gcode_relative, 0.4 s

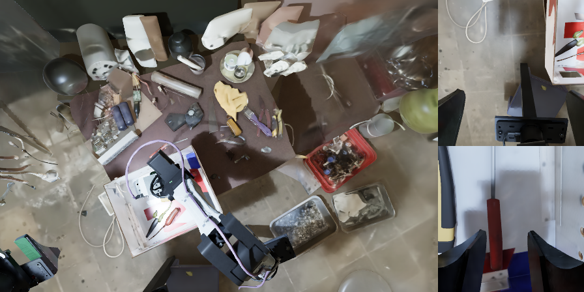R 365 -25 80, 15 42 -89, 99 -7 14, 35. L 275 271 405, 48 3 -87, 2 -100 -2, 87. Camera 267 -167 990, 16 -6 -99, -37 -93 0

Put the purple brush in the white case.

T1 G91 G1 X17.7 Y-71.0 Z69.4 A-0.8 B1.9 C-14.5 S35.4
